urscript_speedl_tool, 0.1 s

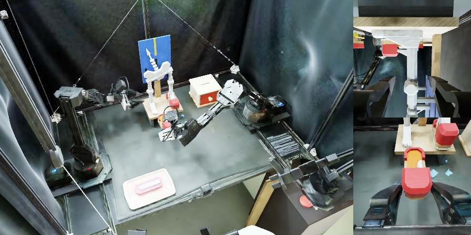R -46 1040 904, -32 52 80, 93 -1 37, 50. L -196 989 1075, 91 22 35, -36 0 93, 49. Camera 1153, 0 73 68, 100 0 0

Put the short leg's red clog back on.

speedl(in_tool([0.031, -0.001, -0.005, -0.06, 0.01, 0.03]), a=5) # right
rq_move(131) # right
speedl(in_tool([0.000, 0.000, 0.000, 0.00, 0.00, 0.00]), a=5) # left
rq_move(50) # left
